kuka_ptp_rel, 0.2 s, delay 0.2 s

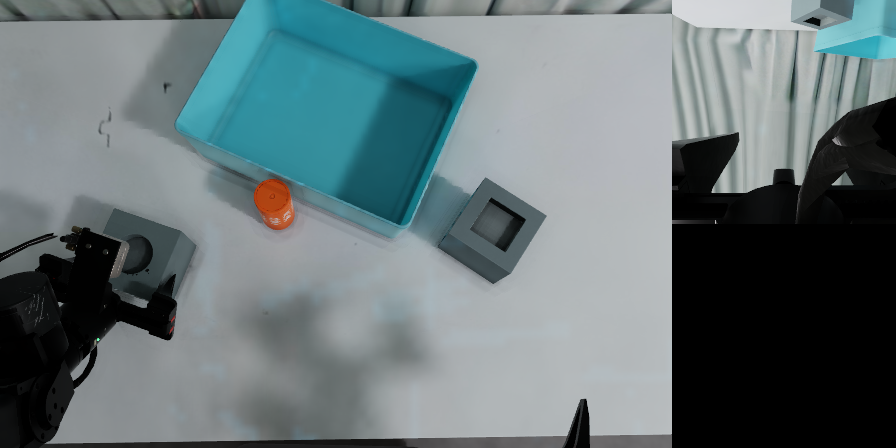R joints 1 3 2 -4 3 -2, 243 -257 261, 100 -3 -9, 3 100 -5, 97. L joints 9 112 36 29 18 20, 394 260 54, 67 -21 -71, 31 95 1, 96. Camera 268 2 763, 26 1 -96, 2 -100 0

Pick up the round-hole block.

L: PTP_REL {A1 0.16, A2 -0.09, A3 0.19, A4 -0.47, A5 0.37, A6 -0.16}
L: GRIP(76.1)
